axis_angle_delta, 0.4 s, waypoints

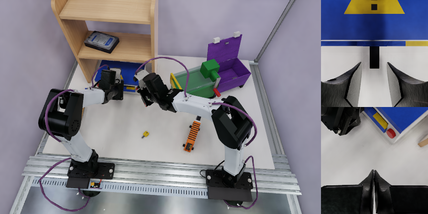R 334 104 131, 56 60 -58, 73 -68 0, 0. L 398 254 49, 70 -3 -71, -4 -100 0, 39. Camera -180 0 888, 52 2 -85, 6 -100 2

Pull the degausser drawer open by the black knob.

right rotation: 0.42 0.06 0.90 0.1
left position: 1.6 -0.2 1.3; rotation: -0.11 -0.99 -0.03 3.3; gripper: 0.0
